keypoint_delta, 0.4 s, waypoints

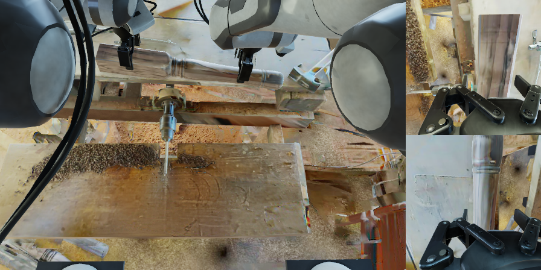R 118 701 521, -7 100 -2, -8 -2 -100, 87. L -200 679 549, -8 100 -2, 9 3 100, 88. Camera 840, 1 92 40, 100 -1 0

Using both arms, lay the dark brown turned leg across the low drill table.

R497543505500497501501501510 L499541504501498506502503506
